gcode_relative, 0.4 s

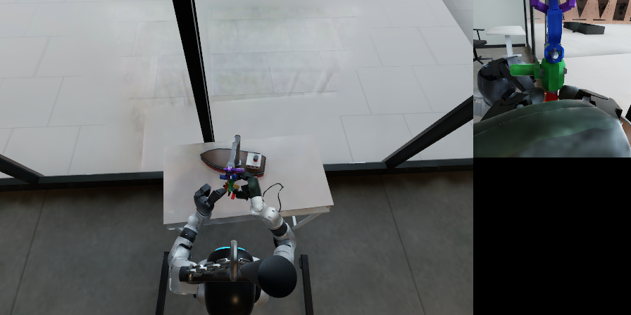R 319 -6 231, 25 96 -11, 97 -25 3, 16, tips -28 74 131, -23 92 128, -57 44 58. L 298 27 214, 53 -85 9, -11 3 99, 14, tips 21 67 120, 21 84 123, 50 34 46. Camera 26 -8 1100, 42 -2 -91, -2 -100 1

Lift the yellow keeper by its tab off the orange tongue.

T1 G91 G1 X-0.1 Y1.2 Z0.1 A-0.1 B-0.3 C0.2 S28.7
T1 M100 (thumb) -0.4 -3.0 0.8
T1 M100 (index) -0.7 2.0 0.7
T2 G91 G1 X0.7 Y0.3 Z-0.3 A-0.1 B0.3 C0.3 S27.4
T2 M100 (thumb) 0.7 -2.9 0.7
T2 M100 (index) 0.6 2.0 0.7
